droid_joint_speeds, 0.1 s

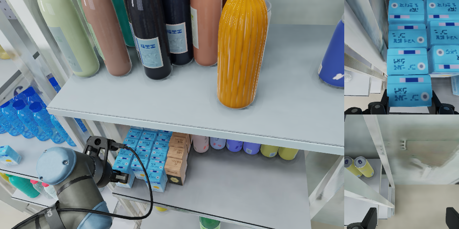R joints -74 -54 -112 -77 83 14, 377 -347 418, 48 -2 -88, -1 -100 2, 88. L joints -43 -68 -156 -30 74 44, 350 349 76, 40 0 -92, 0 -100 0, 50. Camera 72 10 757, 61 26 -75, 25 -96 -12

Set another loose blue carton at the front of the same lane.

[0.00, 0.00, 0.00, 0.00, 0.00, 0.00, 0.00, -0.02, -0.04, 0.00, 0.05, 0.01, -0.02, 0.89]
